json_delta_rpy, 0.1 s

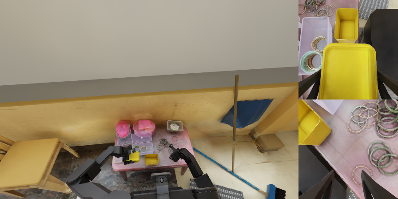R 382 -159 87, 22 45 -86, 67 -71 -20, 47. L 373 186 168, 1 -58 -81, -100 -2 1, 89. Camera -49 53 1280, 70 -4 -71, -7 -100 -2

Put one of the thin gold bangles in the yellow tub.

{"right": {"position": {"x": 2.1, "y": -6.1, "z": 0.5}, "rotation": {"roll": -1.7, "pitch": 1.5, "yaw": -3.7}, "grip": 0.41}, "left": {"grip": 0.48}}
